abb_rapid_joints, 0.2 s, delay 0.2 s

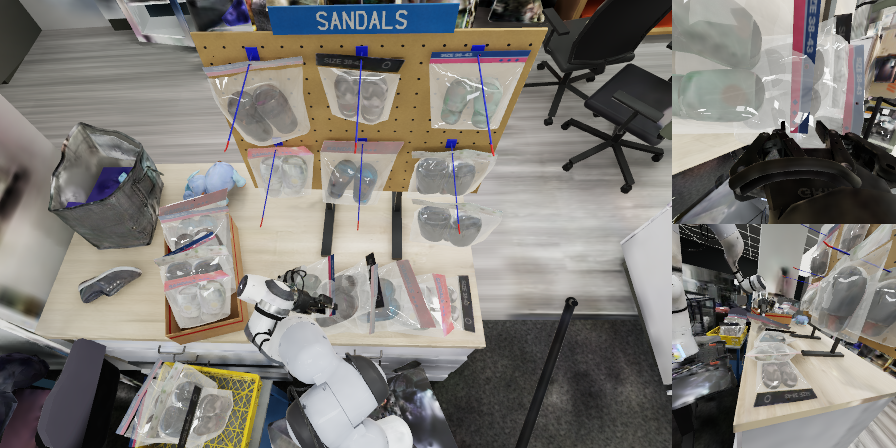R joints 7 5 6 -128 -37 102 -131, 441 -46 125, -23 -64 -73, -23 -69 68, 56. Camera 10 -1 1447, 48 -12 -87, -35 -94 -6
MoveAbsJ [7.0,5.4,6.2,-128.3,-37.1,102.3,-130.7], vmax, fine, tool0;
g_MoveTo 56.1;

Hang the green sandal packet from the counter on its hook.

MoveAbsJ [6.2,5.5,5.2,-130.8,-39.8,106.3,-129.7], vmax, fine, tool0;
g_MoveTo 56.5;
